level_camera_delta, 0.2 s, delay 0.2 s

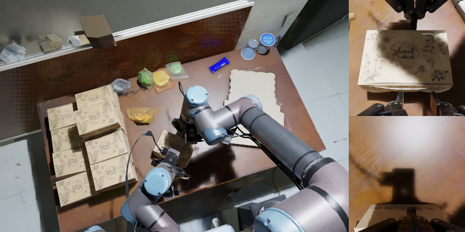R 42 1077 252, -10 98 -19, 91 1 -42, 0. L -13 1078 120, 13 95 27, 91 0 -42, 45. Camera 1146, 0 95 30, 100 0 0

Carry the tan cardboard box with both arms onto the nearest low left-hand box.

R500507498499500500500 L500508503500500500501
